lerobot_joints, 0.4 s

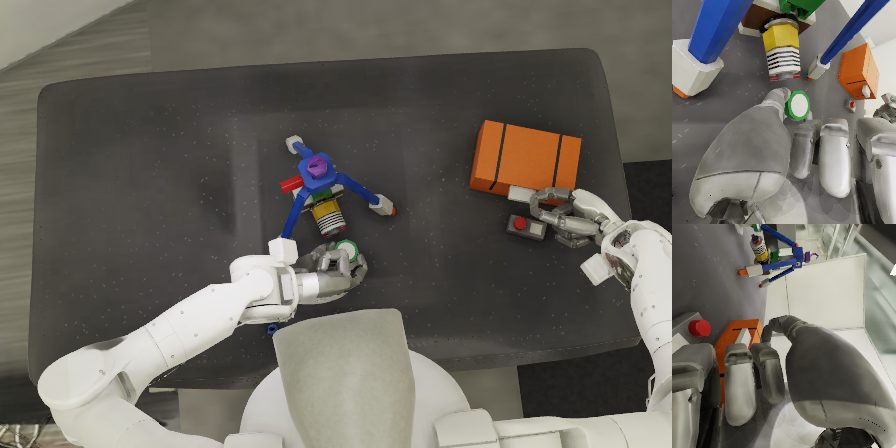R joints 6 -74 65 79 -26 29 -1, 425 -368 127, 16 98 -14, -64 21 74, 0, tips -41 -94 187, -39 -97 187, -23 -77 97, -4 -81 91, 15 -88 82. L joints 51 -45 9 105 140 -24 11, 386 -20 76, 77 -46 -45, -51 -86 1, 41, tips -47 73 199, -46 125 199, -21 75 100, -1 76 94, 18 83 84. Camera 75 26 1538, 24 -2 -97, -10 -100 0
{"right_j1.pos": 5.8, "right_j2.pos": -74.4, "right_j3.pos": 65.3, "right_j4.pos": 79.0, "right_j5.pos": -25.9, "right_j6.pos": 29.4, "right_j7.pos": -1.0, "right_grip.pos": 0, "right_thumb_x.pos": -41.2, "right_thumb_y.pos": -93.5, "right_thumb_z.pos": 187.5, "right_index_x.pos": -39.2, "right_index_y.pos": -96.5, "right_index_z.pos": 186.6, "right_middle_x.pos": -23.1, "right_middle_y.pos": -77.5, "right_middle_z.pos": 96.9, "right_ring_x.pos": -3.6, "right_ring_y.pos": -80.6, "right_ring_z.pos": 90.8, "right_little_x.pos": 15.4, "right_little_y.pos": -87.6, "right_little_z.pos": 81.9, "left_j1.pos": 51.2, "left_j2.pos": -44.6, "left_j3.pos": 9.4, "left_j4.pos": 105.3, "left_j5.pos": 139.9, "left_j6.pos": -24.1, "left_j7.pos": 11.3, "left_grip.pos": 42, "left_thumb_x.pos": -47.1, "left_thumb_y.pos": 72.9, "left_thumb_z.pos": 198.7, "left_index_x.pos": -45.8, "left_index_y.pos": 125.2, "left_index_z.pos": 198.6, "left_middle_x.pos": -20.5, "left_middle_y.pos": 75.3, "left_middle_z.pos": 100.5, "left_ring_x.pos": -1.0, "left_ring_y.pos": 76.0, "left_ring_z.pos": 94.4, "left_little_x.pos": 18.2, "left_little_y.pos": 82.8, "left_little_z.pos": 84.4}

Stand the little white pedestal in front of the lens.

{"right_j1.pos": 7.6, "right_j2.pos": -76.9, "right_j3.pos": 62.9, "right_j4.pos": 80.7, "right_j5.pos": -42.7, "right_j6.pos": 25.9, "right_j7.pos": 10.0, "right_grip.pos": 0, "right_thumb_x.pos": -41.2, "right_thumb_y.pos": -93.5, "right_thumb_z.pos": 187.5, "right_index_x.pos": -39.1, "right_index_y.pos": -96.4, "right_index_z.pos": 186.5, "right_middle_x.pos": -23.1, "right_middle_y.pos": -77.5, "right_middle_z.pos": 96.9, "right_ring_x.pos": -3.6, "right_ring_y.pos": -80.6, "right_ring_z.pos": 90.8, "right_little_x.pos": 15.4, "right_little_y.pos": -87.6, "right_little_z.pos": 81.9, "left_j1.pos": 47.6, "left_j2.pos": -44.0, "left_j3.pos": 13.6, "left_j4.pos": 105.3, "left_j5.pos": 138.7, "left_j6.pos": -25.6, "left_j7.pos": 13.3, "left_grip.pos": 27, "left_thumb_x.pos": -47.3, "left_thumb_y.pos": 72.5, "left_thumb_z.pos": 198.7, "left_index_x.pos": -45.7, "left_index_y.pos": 125.0, "left_index_z.pos": 198.6, "left_middle_x.pos": -20.6, "left_middle_y.pos": 75.3, "left_middle_z.pos": 100.4, "left_ring_x.pos": -1.0, "left_ring_y.pos": 76.1, "left_ring_z.pos": 94.3, "left_little_x.pos": 18.2, "left_little_y.pos": 82.8, "left_little_z.pos": 84.4}
